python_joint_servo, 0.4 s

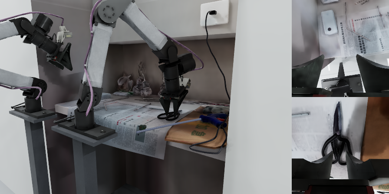R joints -29 104 63 -34 -10 -29, 307 -331 24, 31 2 -95, 3 -100 -1, 33. L joints 5 22 44 -56 11 7, 163 160 202, 82 -12 -56, -15 -99 0, 87. Camera -408 -727 258, 79 58 -20, 59 -81 0
right.servo_j([-0.499, 1.811, 1.105, -0.591, -0.166, -0.515])
right.gripper.move(0.033)
left.servo_j([0.080, 0.392, 0.759, -0.979, 0.184, 0.129])
left.gripper.move(0.087)

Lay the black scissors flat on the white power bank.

right.servo_j([-0.490, 1.818, 1.104, -0.583, -0.155, -0.506])
right.gripper.move(0.032)
